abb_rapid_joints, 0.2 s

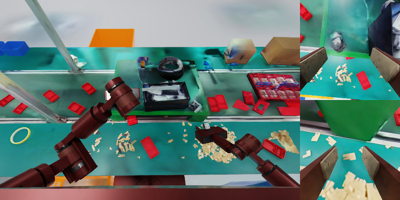R joints 103 -55 -128 -95 15 45 31, 378 -317 30, 67 14 -73, 21 -98 0, 41. L joints 48 111 -40 -82 1 111 -58, 450 115 239, 42 4 -91, 9 -100 0, 74. Base. Head 0 57. Camera 82 1 798, 54 0 -84, 0 -100 0
T_ROB_R: MoveAbsJ [103.5,-54.9,-127.8,-94.9,15.4,45.3,30.8], vmax, fine, tool0;
T_ROB_R: g_MoveTo 40.8;
T_ROB_L: MoveAbsJ [48.1,111.2,-39.9,-82.3,1.1,111.0,-57.7], vmax, fine, tool0;
T_ROB_L: g_MoveTo 74.0;
Set_base [0.0,0.0,0.0];
Set_head [0.0,57.3];

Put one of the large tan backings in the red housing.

T_ROB_R: MoveAbsJ [103.6,-55.6,-128.3,-93.2,14.8,44.1,30.9], vmax, fine, tool0;
T_ROB_R: g_MoveTo 40.5;
Set_head [0.0,57.2];
